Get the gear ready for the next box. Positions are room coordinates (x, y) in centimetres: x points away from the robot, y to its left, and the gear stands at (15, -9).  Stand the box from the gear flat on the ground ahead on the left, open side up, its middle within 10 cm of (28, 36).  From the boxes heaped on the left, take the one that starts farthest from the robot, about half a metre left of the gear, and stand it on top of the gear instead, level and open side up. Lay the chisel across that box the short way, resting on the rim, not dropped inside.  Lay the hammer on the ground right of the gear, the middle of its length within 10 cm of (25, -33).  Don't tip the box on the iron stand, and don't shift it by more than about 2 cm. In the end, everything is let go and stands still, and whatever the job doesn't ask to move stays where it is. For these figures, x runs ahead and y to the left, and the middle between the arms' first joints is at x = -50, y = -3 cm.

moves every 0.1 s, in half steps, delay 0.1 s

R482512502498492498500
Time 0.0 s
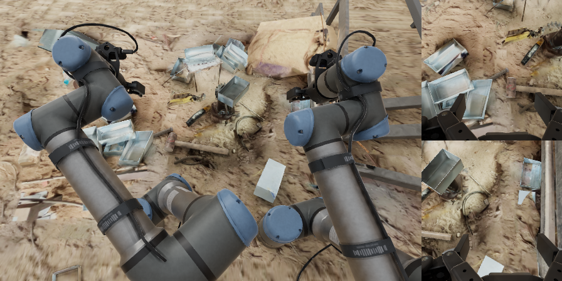C558 R584643381500588548600501497087 L431645388504588547600498495088

R461524504494484495500
R422546510491466491494
R400558511487456489494
R380574515483446486490
R376576514483446486500
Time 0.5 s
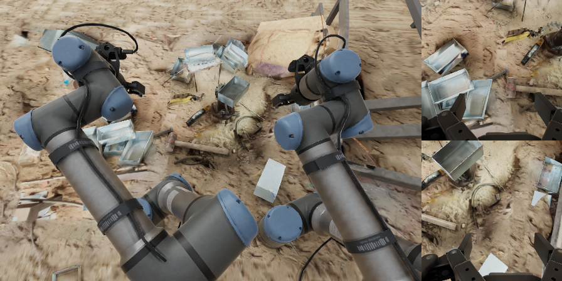C558 R570652383496590542598496518081 L431645388504588547600498495088

R372580514483444486491
R370578514483444486495
R370578514483442486491
R371578516483444486500
R372578514483444486492
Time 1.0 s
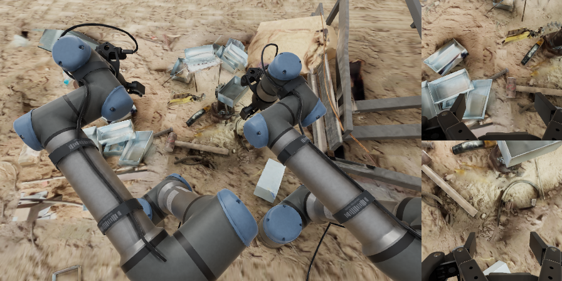C558 R541669386491596527580491559070 L431645388504588547600498495088

R372578514483444486500
R370576514483442486492
R371576516483444486495
R374580514484444484491
R378584515484444484495
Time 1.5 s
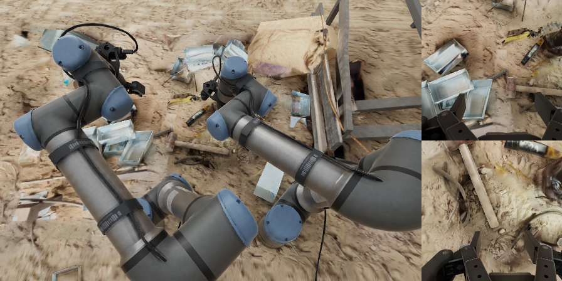C558 R513687389494599510546494588059 L431645388504588547600498495088

R382592513485452488493
R384596515487460491500
R388602514492478495500
R392604514498490498500
R404604512
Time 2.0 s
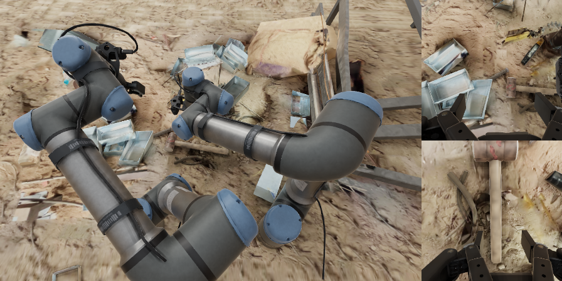C558 R486708392500600500517500599052 L431645388504588547600498495088

R412604510
R435580509
R451560507
R475526503
R488512501
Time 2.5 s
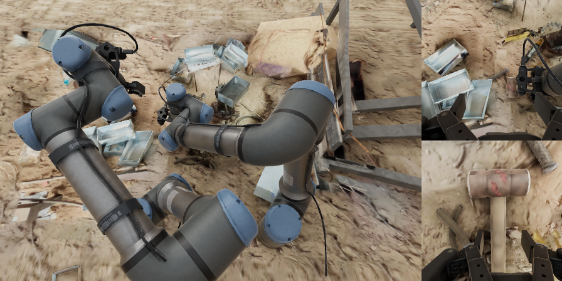C558 R471727394500600500517500599052 L431645388504588547600498495088

hold
hold
R498520500
R498542496
R499562494
R501564494
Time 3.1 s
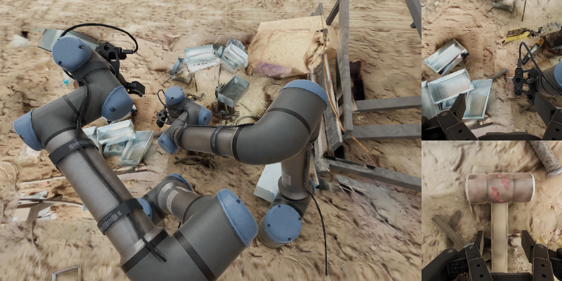C558 R470732394500600500517500599052 L431645388504588547600498495088

R500558498
R502554500
R500532500500500500460
R502516498500500500460
R502502498500500500460
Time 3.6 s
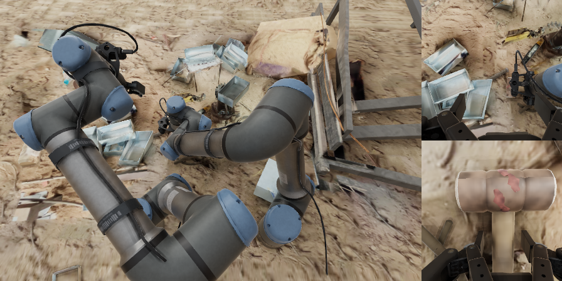C558 R469742393500600500517500599043 L431645388504588547600498495088

R502500500500500500465
R500498500498500500478
R500498500498500500477
R500474500500500500477
R500450502
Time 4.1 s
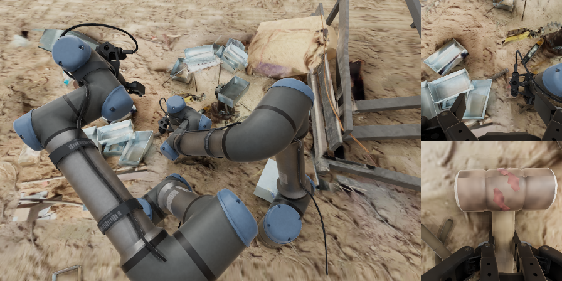C558 R470742393500600499517501599022 L431645388504588547600498495088

R498402502
R496376502
R498354502
R498354502
R498382502
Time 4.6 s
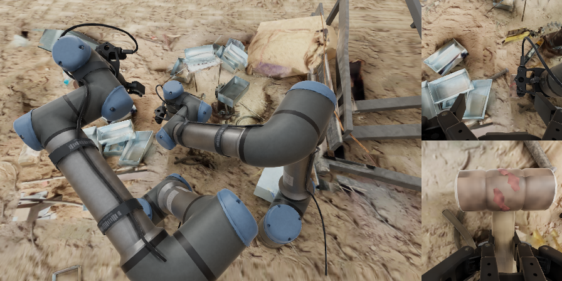C558 R470719393501600500517500599022 L431645388504588547600498495088

R498412502
R500458500
R498478502
hold
hold
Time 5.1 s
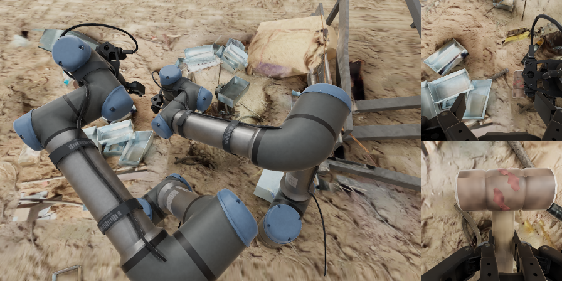C558 R470705393500600500517500599022 L431645388504588547600498495088

hold
R514474498
R529452495
R555410492
R569386492
R591372500
R599376511
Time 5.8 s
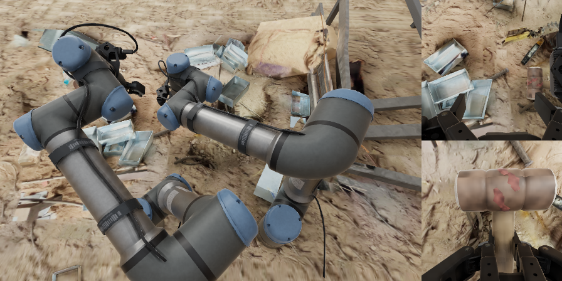C558 R480689392500600500517500599022 L431645388504588547600498495088

R611412548500516500490
R616444577500530500490
R619482606500540500490
R616494611500538500490
R616502617500538500490
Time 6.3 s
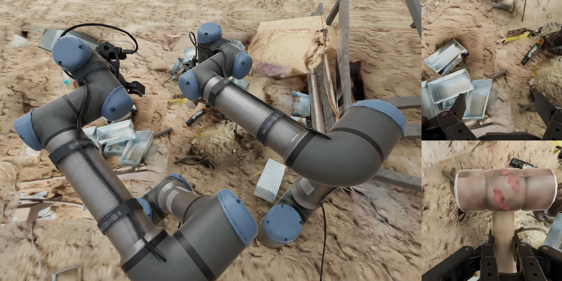C558 R505674406500600500534500594022 L431645388504588547600498495088

R616504615500536500490
R614504615500536500490
R614504615500536500490
R614502615500538500490
R616504615498538500490
